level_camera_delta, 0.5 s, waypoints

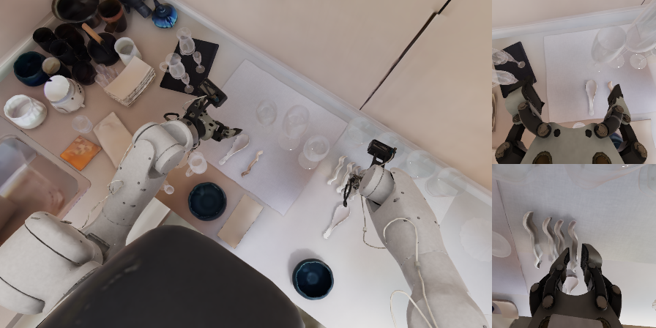R 350 930 188, 13 96 25, 88 0 -47, 21. L -62 804 361, 54 60 60, 73 3 -69, 121. Camera 955, 0 97 26, 100 0 0

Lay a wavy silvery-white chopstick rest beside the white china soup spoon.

R500506501500500500479
